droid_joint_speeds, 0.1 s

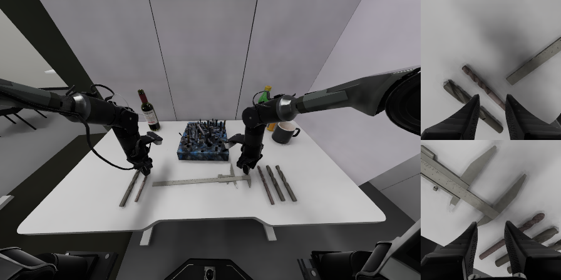R joints 29 113 -69 -1 62 -15, 278 -161 60, -17 -7 -98, 67 -74 -6, 31. L joints -16 101 -56 2 56 23, 267 240 68, -12 4 -99, -61 -79 4, 30. Camera 17 -11 456, 73 0 -68, 0 -100 0

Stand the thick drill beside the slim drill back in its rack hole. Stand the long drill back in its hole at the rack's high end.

[-0.23, 0.04, -0.06, 0.04, 0.17, 0.45, 0.70, 0.21, 0.10, -0.13, -0.02, 0.16, -0.42, 0.70]
